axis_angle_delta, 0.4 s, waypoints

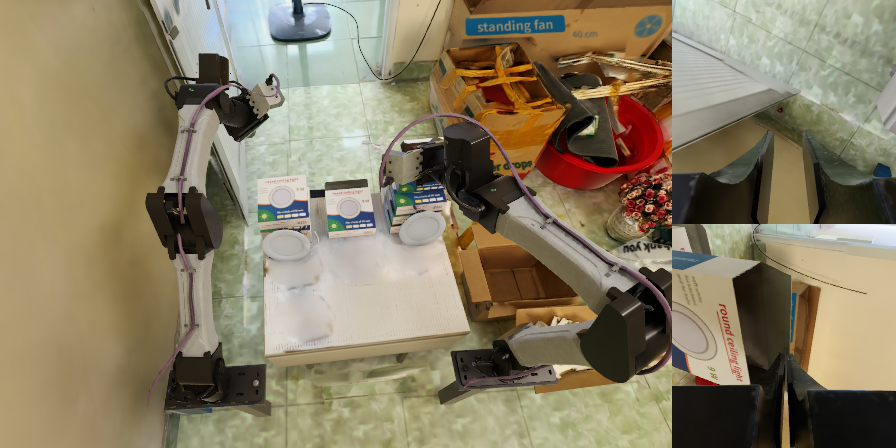R 410 -184 282, 88 24 -41, 42 2 91, 2. L 582 234 182, 52 -37 -77, -83 -42 -36, 23. Camera -131 41 896, 51 -1 -86, -6 -100 -2

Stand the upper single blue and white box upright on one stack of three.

right position: -0.1 0.0 0.0; rotation: -0.38 -0.19 -0.90 0.1; gripper: 3.0
left position: -1.5 -3.7 -0.9; rotation: 0.09 0.28 -0.95 4.9; gripper: 2.3
